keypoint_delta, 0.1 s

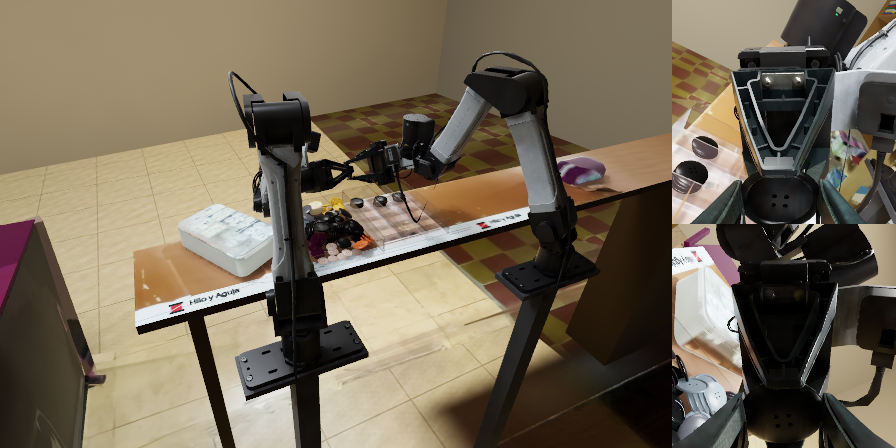R 36 425 878, -90 1 -43, -23 -86 46, 35. L 19 424 873, 90 0 44, 39 -49 -78, 35. Camera 578, 0 55 84, 100 0 0

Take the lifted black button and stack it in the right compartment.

R501499499498494504502506496 L500501500495505508503496492
